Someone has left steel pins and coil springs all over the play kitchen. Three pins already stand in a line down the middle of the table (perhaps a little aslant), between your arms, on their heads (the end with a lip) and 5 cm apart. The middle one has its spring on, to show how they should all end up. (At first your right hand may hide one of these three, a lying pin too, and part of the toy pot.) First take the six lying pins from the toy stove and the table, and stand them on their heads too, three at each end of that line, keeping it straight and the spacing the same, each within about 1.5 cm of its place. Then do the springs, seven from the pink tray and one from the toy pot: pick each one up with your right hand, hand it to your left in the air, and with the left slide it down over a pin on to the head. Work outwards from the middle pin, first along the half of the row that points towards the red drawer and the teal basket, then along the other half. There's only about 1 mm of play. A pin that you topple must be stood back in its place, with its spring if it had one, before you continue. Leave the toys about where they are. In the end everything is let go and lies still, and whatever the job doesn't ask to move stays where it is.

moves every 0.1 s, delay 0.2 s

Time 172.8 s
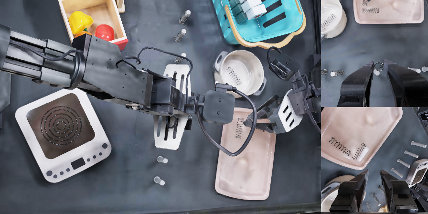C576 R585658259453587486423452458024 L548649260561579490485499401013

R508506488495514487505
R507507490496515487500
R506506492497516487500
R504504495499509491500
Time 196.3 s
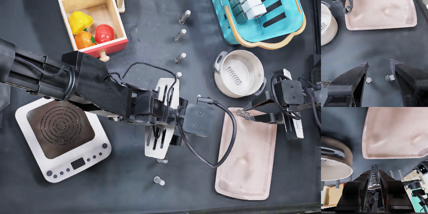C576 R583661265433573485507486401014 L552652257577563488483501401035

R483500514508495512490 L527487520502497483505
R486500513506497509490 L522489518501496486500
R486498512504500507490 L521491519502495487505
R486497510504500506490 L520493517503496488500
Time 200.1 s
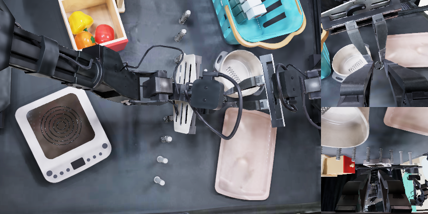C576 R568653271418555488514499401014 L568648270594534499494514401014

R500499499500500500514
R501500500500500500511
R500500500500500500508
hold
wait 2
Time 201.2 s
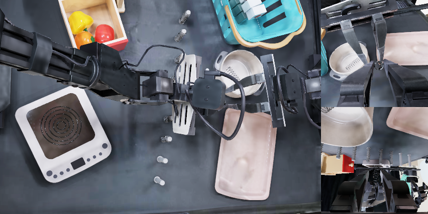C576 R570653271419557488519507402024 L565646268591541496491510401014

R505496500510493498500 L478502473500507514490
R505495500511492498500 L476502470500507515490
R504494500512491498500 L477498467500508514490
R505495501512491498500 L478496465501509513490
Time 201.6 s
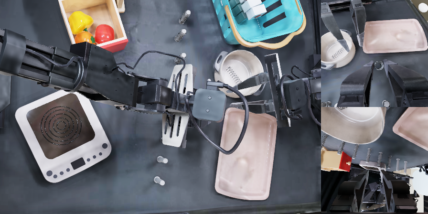C576 R572652272422561489529520406024 L557647259582556488483504402014

R506496502513490497500 L478496465501509514490
R505497503512491497500 L479496466501508513490
R506498505514490495500 L479499466502508513490
R507499508516489493500 L479501466503508512490
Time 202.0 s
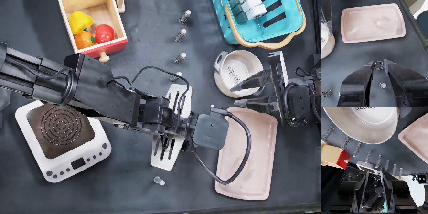C576 R574652273425565491539533414024 L549646247570569481473500404014

R509500509516488492500 L484505474503506510490
R509501510513490492500 L489509482503505507490
R509501512513491491500 L495508492502503504490
R508501513514491491500 L498508496502501503490
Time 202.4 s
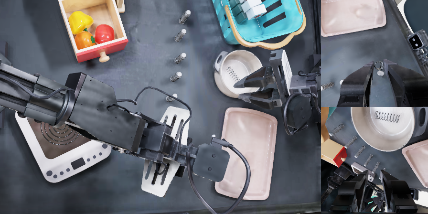C576 R577652276432573495555547431024 L544646237560577477466499406014

R508501514515490491500 L499507497
R509501514516489490500 L500505497
R509501514516489490500 L500505497
R509502514515488489500 L500504498
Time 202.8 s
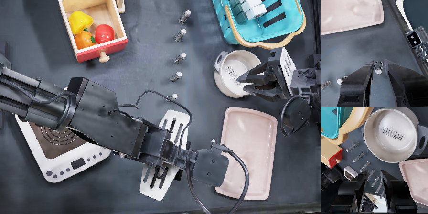C576 R580654281440580501569552449024 L543647237559578478466499406014

R509502514515488488500 L500504498
R510504515514489487500 L499502499
R509504514513489487500 L499501499
R508503514513488487500
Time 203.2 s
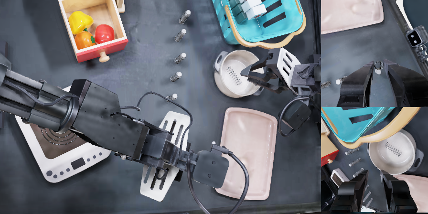C576 R583654286450586509582550472024 L543648236558579478465499406014

R508505513512488486500
R507505510512488485500
R506508507511488485500
R504509503511487485500
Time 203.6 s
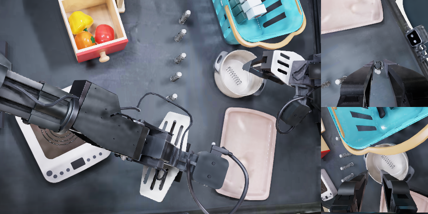C576 R585656290462591516592539493024 L543648236558579478465499406014

R502508500510485485500
R502508497509485485500
R502507497507488487500
R501506497506490489500
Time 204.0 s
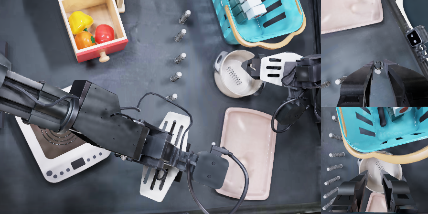C576 R586658292475594523597522512024 L543648236558579478465499406014

R500503498504493493500
R501501498502497496500
R501500498
R501500497
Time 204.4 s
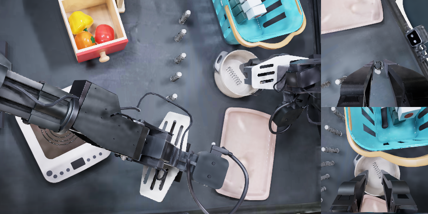C576 R586660292482595526597513521024 L543648236558579478465499406014

R501500496
R501501497
R501501498
hold
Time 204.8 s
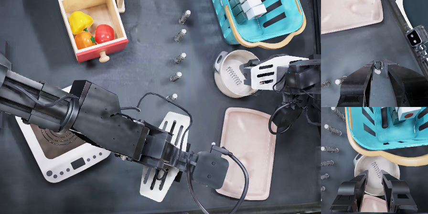C576 R586660292482595526597512521024 L543648236558579478465499406014

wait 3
R497505500499500496500 L497501501
R495510501499500492500 L494502502
R495513502498500490500 L491505502
R496513502498501490500 L488505503
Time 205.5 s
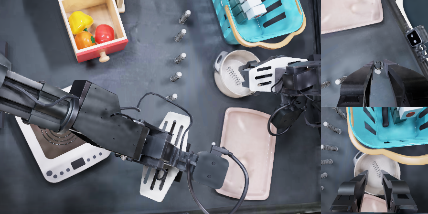C576 R585662291486596526597508523024 L543648236558579478465499406014

R499516504499502493500 L489506503
R500518504499502497500 L491508502
R501518503 L493507501
R502517504 L494506500
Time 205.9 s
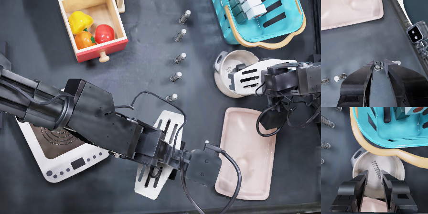C576 R584667291495597525597499524024 L541650237558579478465500406014

R504515504 L495506501
R505513504 L495506500
R506511504 L495506501
R506508504 L495507500
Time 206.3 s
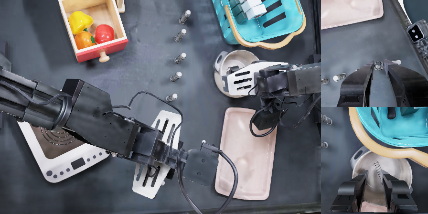C576 R583671290494597524597500524024 L541651237559578478465500406014

R506508505 L495507501
R505509505 L495506501
R506508505 L495506501
R506507504 L494506500
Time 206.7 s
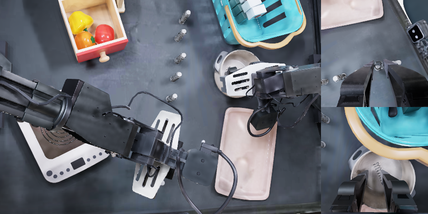C576 R583674290494597524597500524024 L541651237559578478465500406014

R507508504 L495506501
R507508504 L496504500
R508507504 L498502499
R508507504
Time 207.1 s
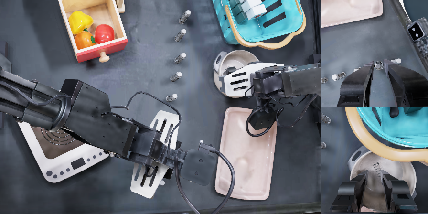C576 R582674290493597525597501524024 L540652237558578478465500406014

R507507504
R507507504
R508507504
R508507504
R508507504
R508507504
R507506504
R508507503
R508506504
R508507503
R508506503
R508507504
R507507503
R509507504
R508507504
R508506503
R508507504
R508507504500502498500
R507507504
R508507504
R508506503
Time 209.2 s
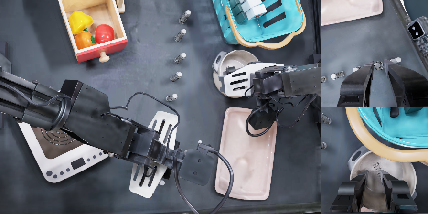C576 R582674291493597525597501523024 L540653237558579478465500406013

R508507503
R508507503
R508507503500501498475 L500503501
R509507503500501497475 L500505501500500501490
R508507503500502497488 L499507501
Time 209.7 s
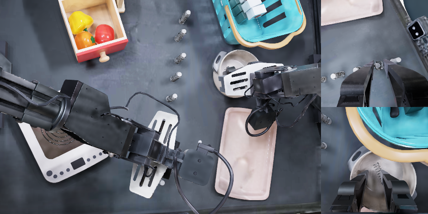C576 R582674291492597525597501524012 L540653237558578478465500406013

R509507502499502497500 L498506502
R509507503499502497500 L499505502
R509507502500502497500 L499505502
R509508502500502497500 L498504502
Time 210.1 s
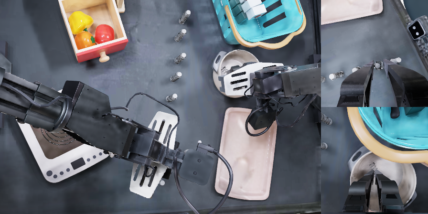C576 R582674291492596525597502524000 L540654237558579478465499406013

R509507502499502498500 L498504502
R509507502499502497500 L498504502
R509507502499502497500 L498504503
R509507502499502497500 L498504502
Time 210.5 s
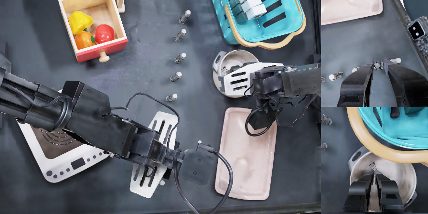C576 R582674291492596525597502524000 L540654237558578478465499406013

R509507502499502497500 L498504501
R510507502499502497500 L499503501
R509507502500502497500 L499503501
R510507502499502497500 L499503501
R509507502499502497500 L499503501
R509507502499502497500 L499502500
R509507502499502497500 L499502501
R509507502500502497500
R509507502500502497500
R509507502499502497500
R509507502499502497500
R509507502499502498500
R509507502499502497500
R509507502499502497500
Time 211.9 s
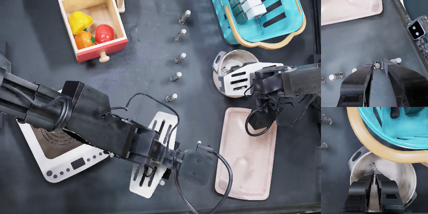C576 R582674291492596525597502524000 L540654237558578478465499406013

R509506503500502498500 L503494499
R509507502500502497500 L503493499
R509507502500502497500 L503493499
R509502502499502497500 L504496499
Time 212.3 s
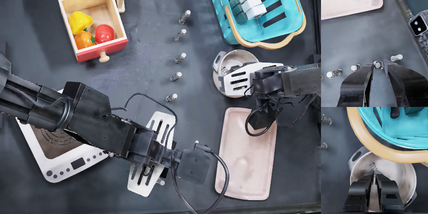C576 R582674291492596525597502524000 L538656237556580478465499406013

R509497503499502497500 L505498499
R510489503500502499500 L504505499
R507480503 L503512499
R506472502500501506522 L501518500
R506470501501501508522 L499521501
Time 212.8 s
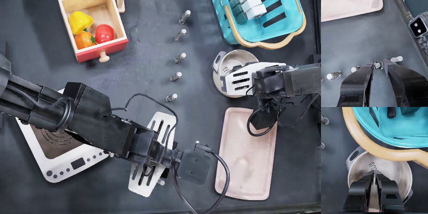C576 R584671291494597525597500523000 L540657237557579478465499406013

R508472501501500509525 L499519501
R510477501501500509512 L499517500
R508487500500500506506 L499513501
R506496500 L499510501
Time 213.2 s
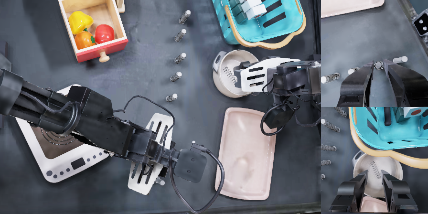C576 R585661291484595526597510522030 L540663237557579478465499406013

R505500500 L499506501501500500515
R504500500 L498505501501500500515
R504501501 L499504501500500500511
R504501500 L499503499
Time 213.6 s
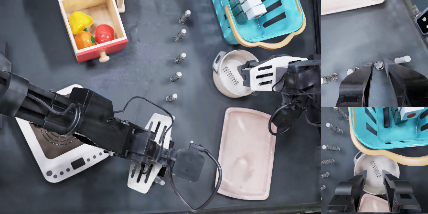C576 R585660291482595526597512523030 L540665237558579478465500406026

R503501500 L499502500
L498503500
hold
hold
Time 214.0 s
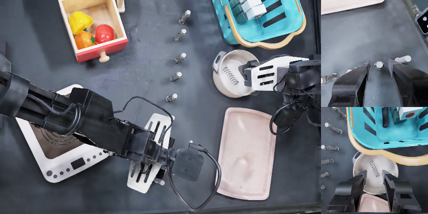C576 R586660291482595526597512522030 L540665237558579478465500406027

hold
L500491500
L499482500
L501473499500500500505
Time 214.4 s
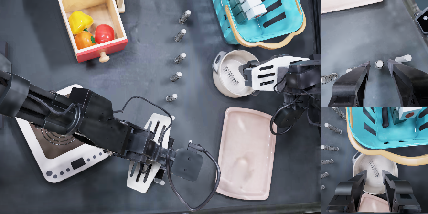C576 R586660291482595526597512522030 L539666237557579478465500406027

L504469498500500498505
L505470498
L505473498
L506479497
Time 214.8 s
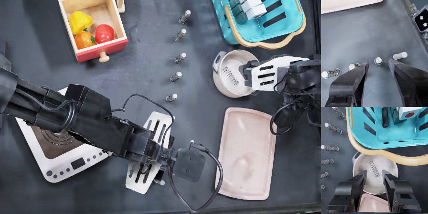C576 R586660291482595526597512522030 L538660238556580479465500406031

L506480497
L506481497
L505480497
L505481497
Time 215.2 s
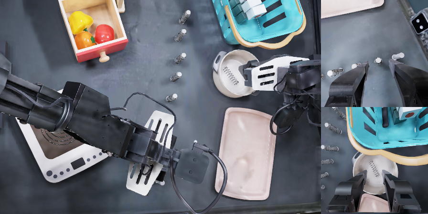C576 R586660291482595526597512522030 L538656238556580479465500406031

L506480497
L505481497
L505484497
L506486497
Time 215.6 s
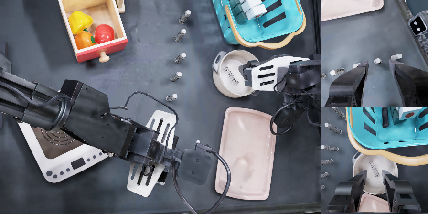C576 R586660291482595526597512522030 L538653238556580479465500406031

L506488497
L506488497
L505489498
L505489497
L504491497
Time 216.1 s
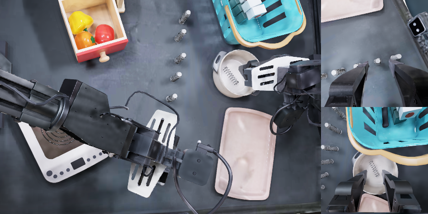C576 R586660291482595526597512522030 L538652238556580479465500406031

L502495499
L501497499
L501498499
hold
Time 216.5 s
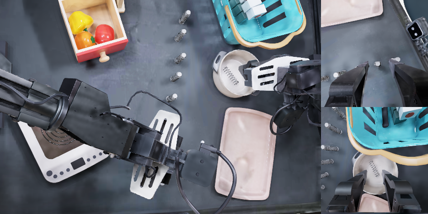C576 R586660291482595526597512522030 L539650237557579479465500406031

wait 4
R494505501
R488510502499500501500
R487513502498500501500
R487512503497501502500
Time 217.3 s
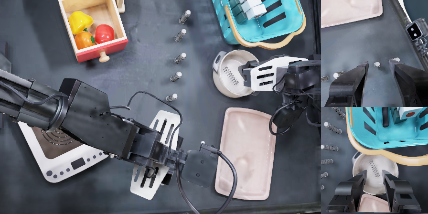C576 R585662291482595525597512523030 L539650237558579479465500406031

R492515503
R494516503
R497518502
R501518502
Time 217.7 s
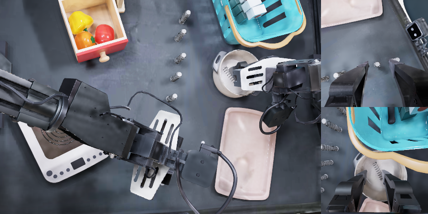C576 R582667291480595523596515523030 L539650237558579479465500406031

R502515502
R502512503
R502511503
R502508503
